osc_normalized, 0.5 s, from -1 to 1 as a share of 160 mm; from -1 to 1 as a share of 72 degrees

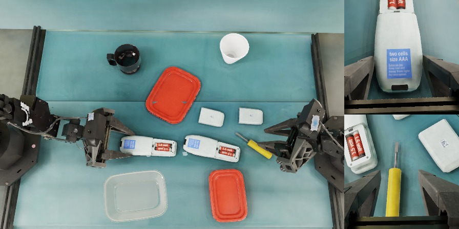R 33 -231 56, 27 71 -66, 84 -50 -20, 41. L 15 126 16, -6 -81 -59, -100 7 1, 52. Camera -144 7 835, 29 1 -96, 2 -100 0

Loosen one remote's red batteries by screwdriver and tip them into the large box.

[-0.114, -0.033, -0.003, 0.019, -0.098, 0.010, -0.20, 0.000, 0.000, 0.000, 0.000, 0.000, 0.000, 0.63]
